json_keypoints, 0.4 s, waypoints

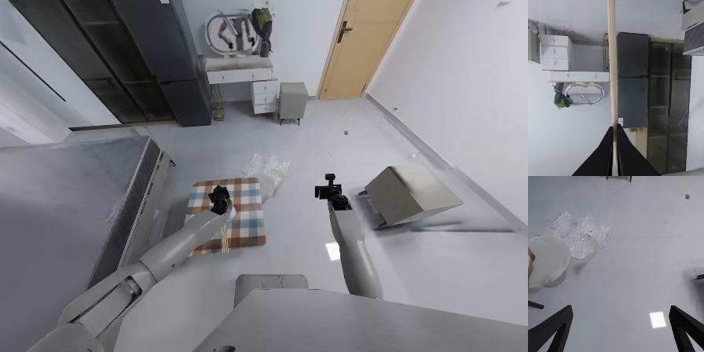R 594 -291 418, 78 -8 -62, 0 -99 12, 89. L 606 326 397, 89 30 -36, -32 95 -1, 3. Base. Camera 159 61 1152, 57 0 -82, 0 -100 0
{"right": {"points": [499.6, -281.3, 491.6, 593.6, -236.5, 410.7, 593.5, -345.0, 424.4]}, "left": {"points": [500.1, 290.5, 439.6, 602.7, 337.3, 396.8, 610.2, 315.1, 397.1]}, "base": [0.0, 0.0, 0.000]}

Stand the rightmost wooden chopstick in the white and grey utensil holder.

{"right": {"points": [499.6, -281.3, 491.7, 593.6, -236.4, 410.8, 593.5, -344.9, 424.5]}, "left": {"points": [503.2, 286.7, 383.2, 606.3, 331.9, 340.5, 612.8, 312.9, 340.7]}, "base": [-0.1, 0.0, -0.001]}
